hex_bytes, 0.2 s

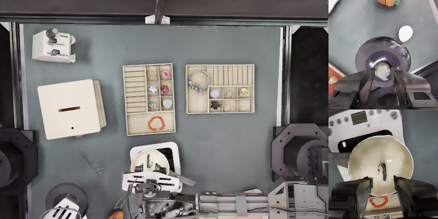R 12 782 -225, -1 100 5, -99 -2 10, 33. L -215 720 -320, -1 100 0, -57 -1 -82, 25. Camera 868, 7 99 -7, 100 -7 0

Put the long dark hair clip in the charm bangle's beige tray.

800800800800800800625800800800800800800FFF
